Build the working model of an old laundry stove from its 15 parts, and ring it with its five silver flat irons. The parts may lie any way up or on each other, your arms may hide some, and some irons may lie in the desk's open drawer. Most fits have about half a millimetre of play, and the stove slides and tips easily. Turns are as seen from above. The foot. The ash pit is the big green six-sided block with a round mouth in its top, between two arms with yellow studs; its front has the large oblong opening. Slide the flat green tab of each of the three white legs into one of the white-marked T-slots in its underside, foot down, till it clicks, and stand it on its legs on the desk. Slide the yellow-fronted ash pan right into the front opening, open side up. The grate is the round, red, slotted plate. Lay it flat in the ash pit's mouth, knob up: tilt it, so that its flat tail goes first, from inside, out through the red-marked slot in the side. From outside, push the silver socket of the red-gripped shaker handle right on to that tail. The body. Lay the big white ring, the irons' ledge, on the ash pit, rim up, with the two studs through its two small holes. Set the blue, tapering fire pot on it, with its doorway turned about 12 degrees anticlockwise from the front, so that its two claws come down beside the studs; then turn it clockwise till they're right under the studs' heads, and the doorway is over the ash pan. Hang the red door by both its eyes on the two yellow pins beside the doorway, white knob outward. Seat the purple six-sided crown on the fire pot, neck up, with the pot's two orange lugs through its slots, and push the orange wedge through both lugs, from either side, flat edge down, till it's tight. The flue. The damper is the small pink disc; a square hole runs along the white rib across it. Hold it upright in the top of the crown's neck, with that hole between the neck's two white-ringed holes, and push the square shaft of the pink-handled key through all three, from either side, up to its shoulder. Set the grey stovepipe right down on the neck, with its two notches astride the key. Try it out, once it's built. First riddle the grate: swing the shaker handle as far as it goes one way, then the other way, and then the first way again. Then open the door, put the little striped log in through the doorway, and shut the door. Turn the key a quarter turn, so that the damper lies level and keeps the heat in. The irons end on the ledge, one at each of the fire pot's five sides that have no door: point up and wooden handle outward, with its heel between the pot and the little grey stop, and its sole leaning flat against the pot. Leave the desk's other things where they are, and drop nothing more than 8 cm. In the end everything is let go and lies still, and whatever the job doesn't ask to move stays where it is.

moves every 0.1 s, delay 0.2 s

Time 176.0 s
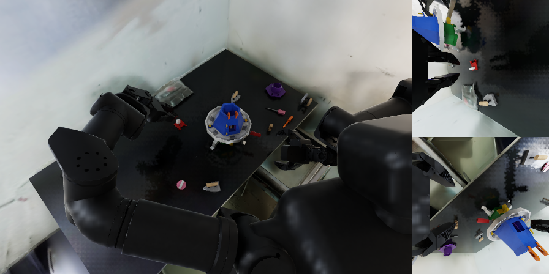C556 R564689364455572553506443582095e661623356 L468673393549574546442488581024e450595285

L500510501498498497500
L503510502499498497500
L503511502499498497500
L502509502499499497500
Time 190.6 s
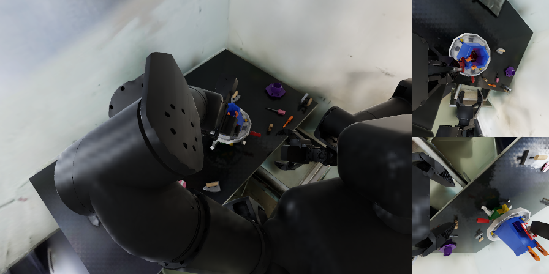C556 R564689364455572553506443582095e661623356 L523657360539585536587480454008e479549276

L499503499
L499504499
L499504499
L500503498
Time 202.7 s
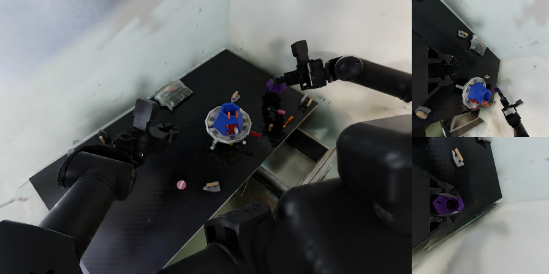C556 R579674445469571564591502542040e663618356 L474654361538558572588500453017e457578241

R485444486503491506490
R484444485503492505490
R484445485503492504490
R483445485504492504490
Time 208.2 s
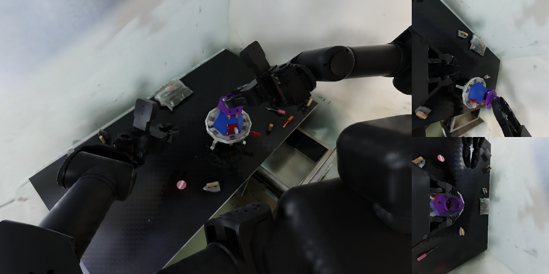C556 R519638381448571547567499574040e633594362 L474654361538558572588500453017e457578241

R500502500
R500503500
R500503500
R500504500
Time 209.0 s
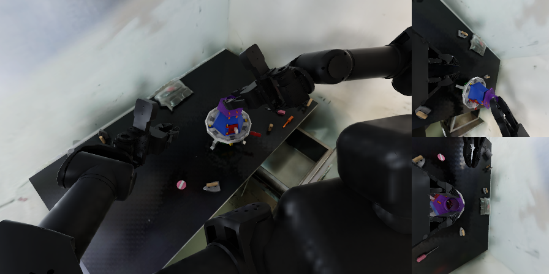C556 R519640380449571547567499574040e633595362 L474654361538558572588500453017e457578241

R500502500
R500505500
R500507500
R501507500
R501507500
R501507500
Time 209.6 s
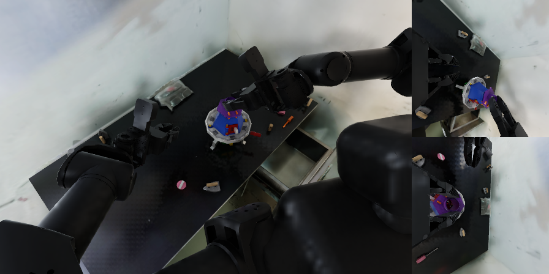C556 R518641380448571547567499574040e633596362 L474654361538558572588500453017e457578241

R500505500
R500502500
hold
hold
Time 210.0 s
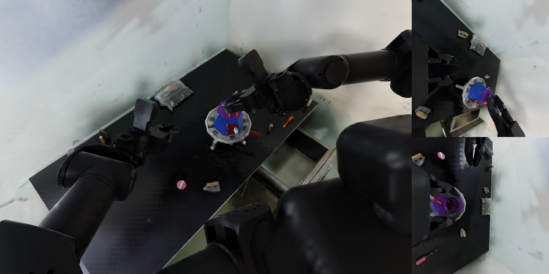C556 R518643380448571547567499574040e633597362 L474654361538558572588500453017e457578241

R500500500500500500514
R500500500500500500511
R502497498500500500509
R504494496
R513485491500499499500
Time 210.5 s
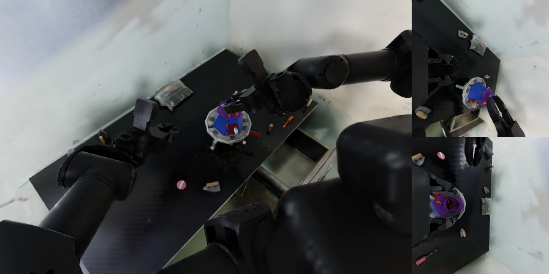C556 R518643380448571547567499574048e633596362 L474654361538558572588500453017e457578241

R520477487500498499500
R526488496502493495477
R529503505502488490477
R531513513501487488483
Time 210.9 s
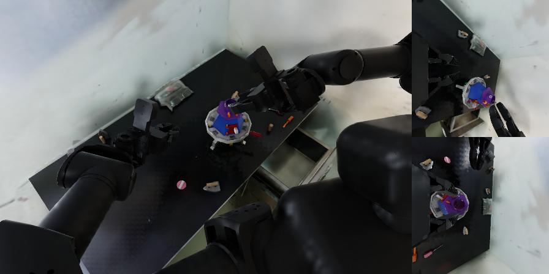C556 R524639376449573545564498577048e638593361 L474654361538558572588500453017e457578241

R530515516501487489494
R518509511501493494500
R518509511501492494500
R524515511500486491500
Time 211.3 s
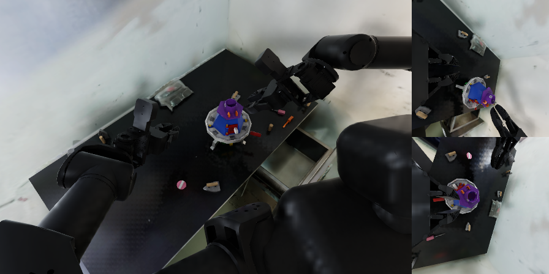C556 R536644379452580537547488587028e644590360 L474654361538558572588500453017e457578241

R518508512500493494500
R517508510500493495500
R524514511500486492500
R518509510500492495500
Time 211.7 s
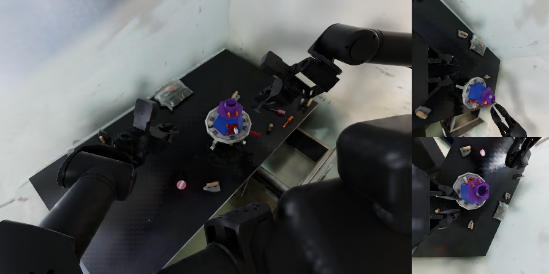C556 R543649383455584530532484593028e646590359 L474654361538558572588500453017e457578241

R516509508499492495500
R523515510499485492500
R517510507500491495500e510496497
R517510505499491496500e513492495
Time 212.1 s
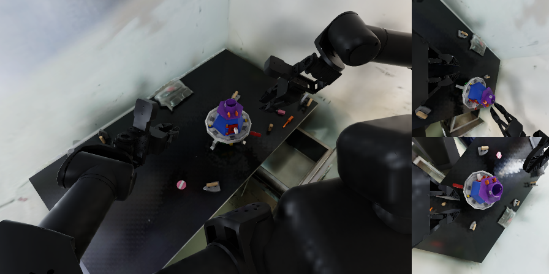C556 R551654387459589522514482597028e649592359 L474654361538558572588500453017e457578241

R525515510499485493500
R520511508500492495500
R518512505499491496500
R524515510499484494500
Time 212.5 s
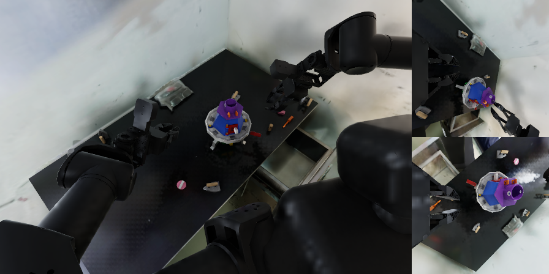C556 R559659391463592515496483598028e654591357 L474654361538558572588500453017e457578241

R521513509499491495500
R519513507498491496500
R524514510498485496500
R521512510499492496500
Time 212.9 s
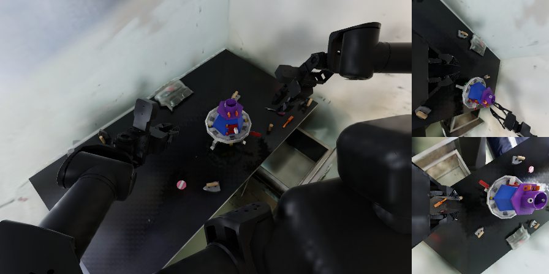C556 R567664393467594507478485596028e659590356 L474654361538558572588500453017e457578241

R520512510499491497500
R523514511498484496500
R521513510498492497500
R519513510498492498500
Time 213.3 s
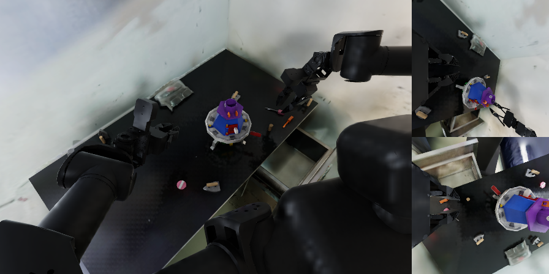C556 R575669396472596499458489590028e662591355 L474654361538558572588500453017e457578241

R523514511497485497500
R520513511498492497500
R516511510498494498500
R516510508498490499500
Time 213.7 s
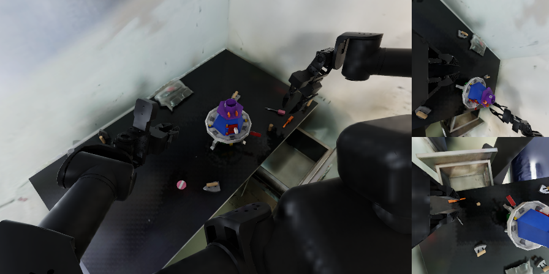C556 R583675400477597491443494582028e664594355 L474654361538558572588500453017e457578241

R518512510498491499500
R512509507498494499500
R508509505499497499500
R504509502499497499500
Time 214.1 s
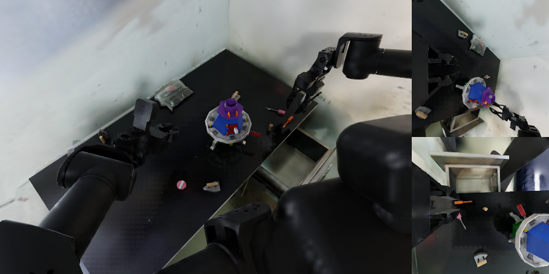C556 R589679403480597485433497574028e664597355 L474654361538558572588500453017e457578241

R504509502499497499500
R503507502
R503506502500498500500
R503506502
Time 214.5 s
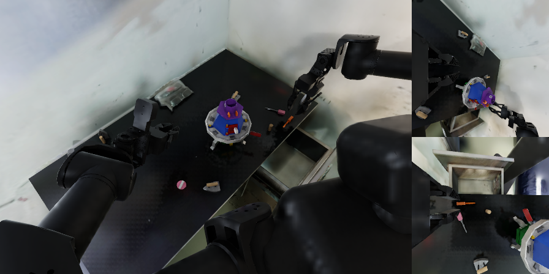C556 R591682403482597483429499571028e662599356 L474654361538558572588500453017e457578241

R503507502499498500500
R502506501
R501503501
hold
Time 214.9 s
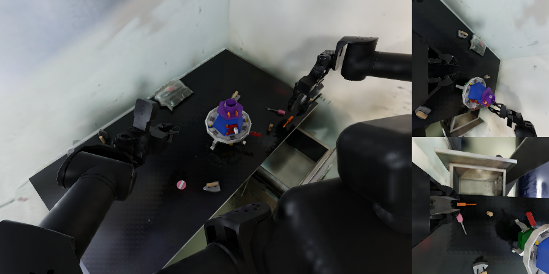C556 R592684404482597482427500568028e662601357 L474654361538558572588500453017e457578241

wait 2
R499505500
R498510499501499499500
R499511498
R499506498
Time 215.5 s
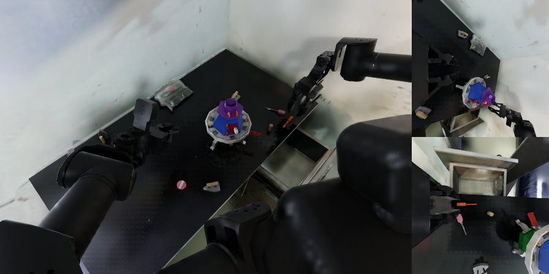C556 R592686404483597482427499568028e662602357 L474654361538558572588500453017e457578241

R499505499
R499506499
R499507498
R499507499
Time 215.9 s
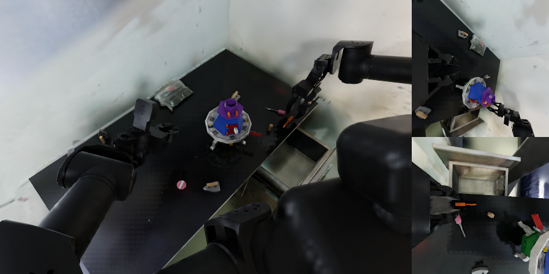C556 R592689403483597482426500568028e661602357 L474654361538558572588500453017e457578241

R499507498
R499505499
R500502500500500500472
R500501500500500500472
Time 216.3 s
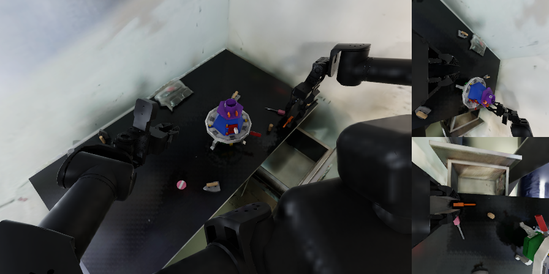C556 R592691403483597482426500568028e661603357 L474654361538558572588500453017e457578241

R500500500500500500482
R500500500500500500491
R500501500500500500491
R500501500500501500491
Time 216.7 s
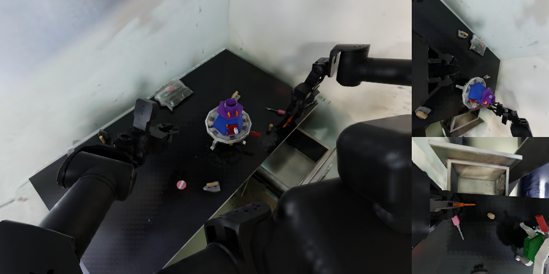C556 R592691403483597482426500568011e661604357 L474654361538558572588500453017e457578241

hold
hold
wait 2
R497486498 L503493502499505501539
R494471497500502500491 L506487503498510502539
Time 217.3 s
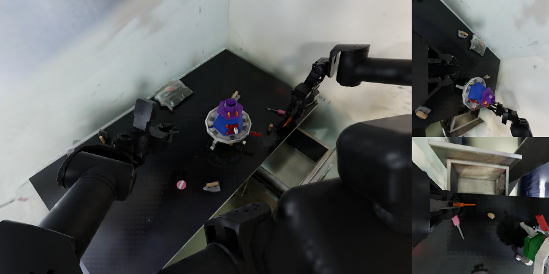C556 R592691403483597482427500568011e661603357 L474654361538558572588500453017e457578242

R494474499 L503489503499508502529
R487478495501504500490 L503490503498507502512
R481477489500508500490 L506489502497510502500
R475471486501507501491 L507484505498512502500
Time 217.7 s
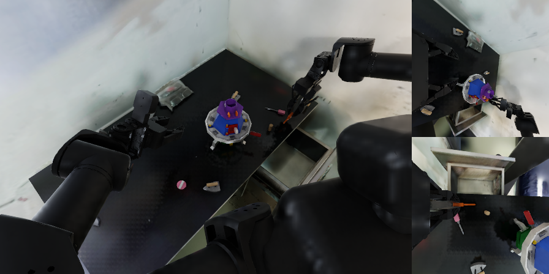C556 R590684402483597483429500570011e661599357 L475650362544561566583500444053e456577243

R484481491501503500491 L503491503499506501500
R483483491501504500491 L503491503499506501500
R479480488500508500491 L505489502498510502500
R472474485501508500491 L505485505499511502500
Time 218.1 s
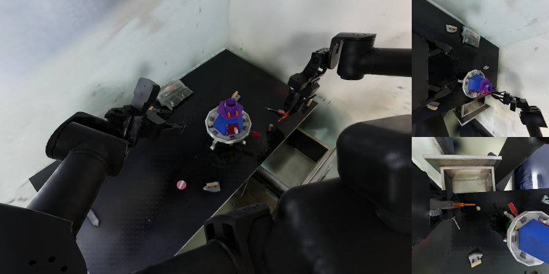C556 R583676397482597485437500577011e660594356 L478645363551563558575500434055e455577247

R481482490501505500491 L504491503499507501500
R481482490501504501491 L504492503499507501500
R478479488500508501491 L505489502498510501500
R472473484501508500491 L506486504499511501500
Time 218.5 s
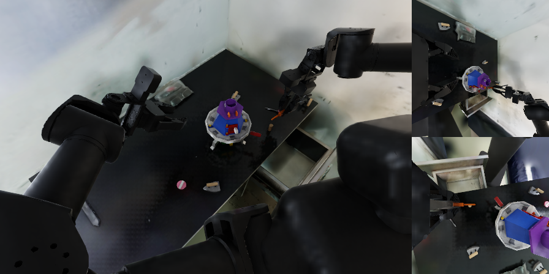C556 R575669393481597487446500584011e656589356 L480640364557565550565500424055e454577251

R482481490501504500491 L504491504499507500500e497504510
R482482490501504501491 L506493504499507500500
R479479488500509501491 L508493504499510500500
R472473484500508501491 L509492506500511500500
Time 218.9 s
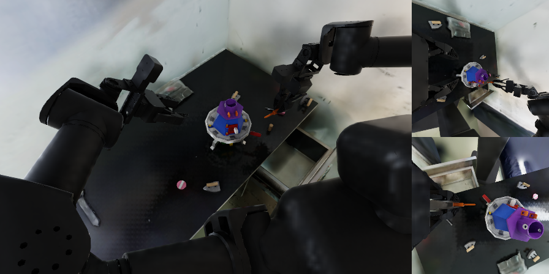C556 R567662388479597489455500589011e651585356 L482636365563567540555499416055e453578256

R481481490501504501491 L506496504499507500500
R481482492501505501491 L508499505499508500500
R478479488500508501491 L512499507500511500500
R471474485500508501491 L514501508499511500500
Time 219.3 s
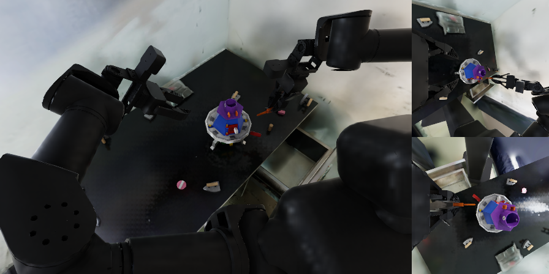C556 R559654383478597492465500594011e645581356 L485633366568567531543498410055e453577263

R481482491500505501491 L509502505499507500500
R478488491501505501491 L513501507499510499500
R472491489500508501491 L520500510499516498500
R477493489499503501491 L523502513499518497500
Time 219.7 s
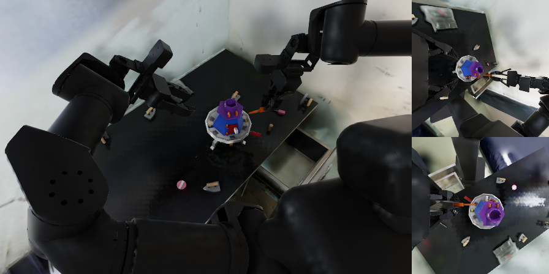C556 R550648379477597494475500597011e637578356 L490633369571567521530498405055e455576272

R492496497 L522504512499518497500
R499498501 L522504512500517496500
Re501491496 L523503513500517496500
Re501490495 L521507512499517495500
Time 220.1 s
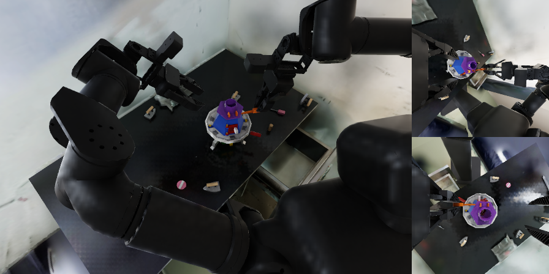C556 R544646376476597495479500598011e631578356 L499632373577564501504497400055e458577289

R500497502 L520510512500517495500
R499498501 L511510508500510497500
R498498500 L510509506500507497500
R498498500 L510508505500509496500
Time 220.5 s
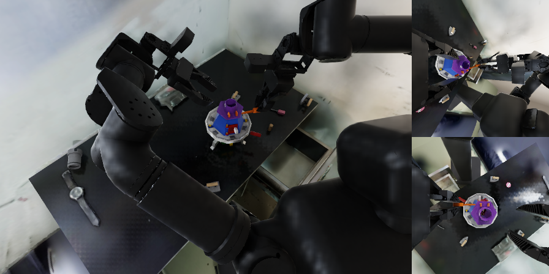C556 R544646376476597495480500598011e631576355 L507634377579559483481497402055e464584305

R499498500 L511510505499509497500
R499498500 L508508505500507497500
R499499500e500493496 L506506504500505497500
R499499500e500492496 L505506503500504498500
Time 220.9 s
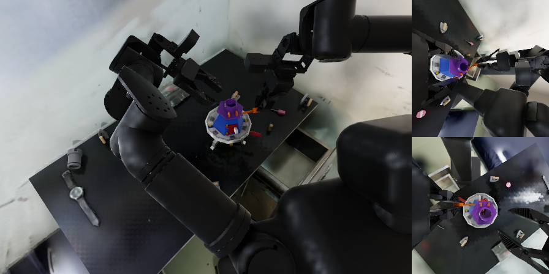C556 R544646376476597495480500598011e631576355 L511637379579555473469498405055e468590313

R499498501 L505505502500505498500
R498498500 L505504502500505498500
R498498500 L505505503500504498500
R498498500 L505504503500503498500
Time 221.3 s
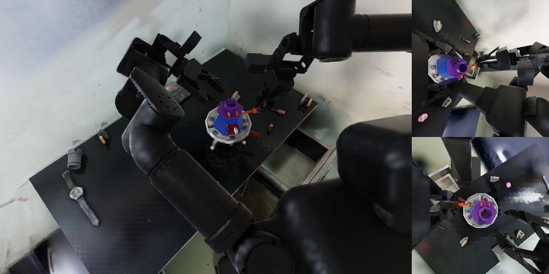C556 R544646376476597495480500598011e631574354 L513639380579553468462499407055e471594318

R498498499 L503503501
R498498499
R499498500
R499498500
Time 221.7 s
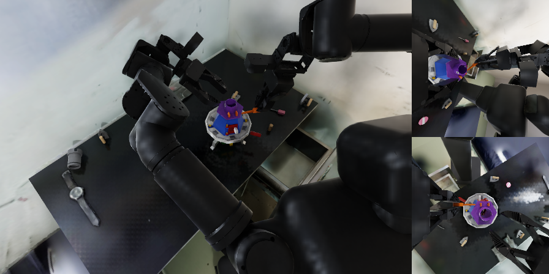C556 R544646376476597495480500598011e631574354 L514640381578551465459500409055e473597320

R498498500
R498498500
R499498500
R499498500
R499498500
R498498500
R498499500
R499499500
hold
R494500499 L506503497
R490500498500500498490 L510506495
R491500497 L508505496
R496499500 L506504497
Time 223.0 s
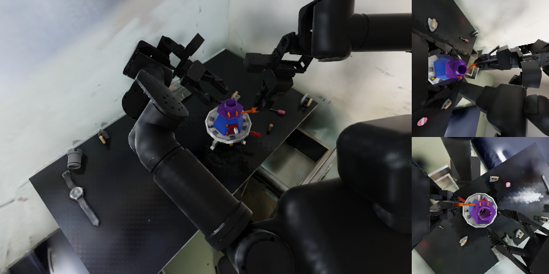C556 R543646376477597495480500598011e630574354 L516641380578551465459500409055e473597320

R499499501 L507504497
L506503497
L503501498
L503502498
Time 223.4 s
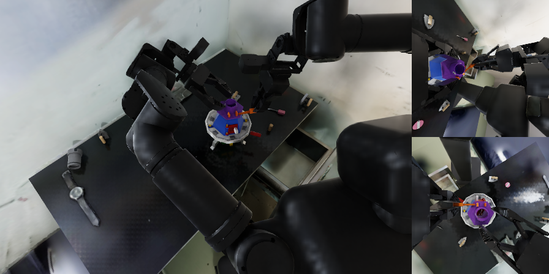C556 R541646375478597495480500598011e627573354 L519643379578551465459500409055e472596319

L505503498
L505503498
Re498495497 L505503498
Re498495497 L503502499500499500460
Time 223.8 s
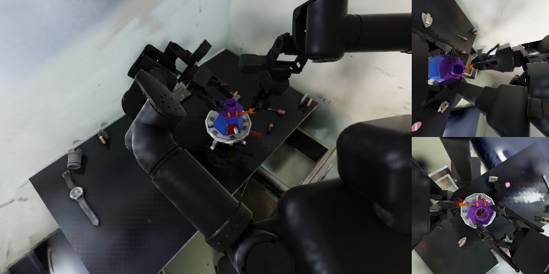C556 R541646375478597495480500598011e626573353 L520644378578551465459500409055e472596319

L501500499500499500460
L500499500500500500460
L500500500500500500460
L500500500500500500460
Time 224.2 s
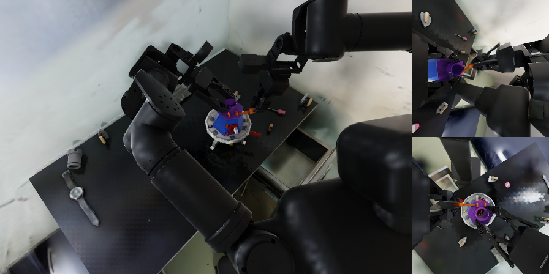C556 R541646375478597495480501598011e626572353 L521645378579551465460500408040e471595318

L500500500500500500460
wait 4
R499499500
R498499500499500499490
R497500500
R498500500
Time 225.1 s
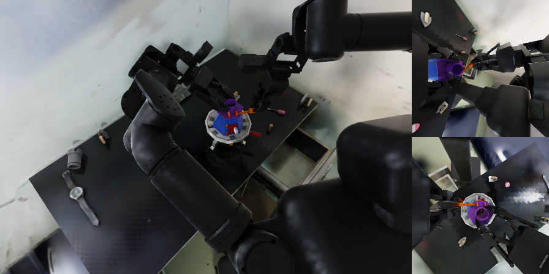C556 R541646375478597495480501598011e626572353 L521644378579551465460500409040e471595318

R498500500
R498500499
R497500499
R496500499
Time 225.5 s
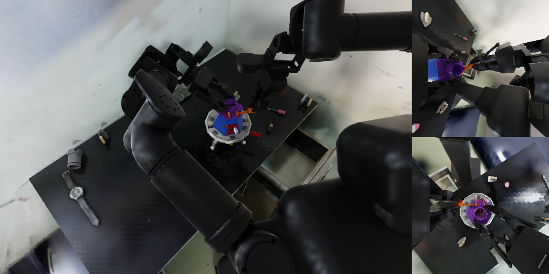C556 R540646375479598494480501598011e624572352 L521644378579551465460500408040e471595318

R498501499
hold
hold
hold
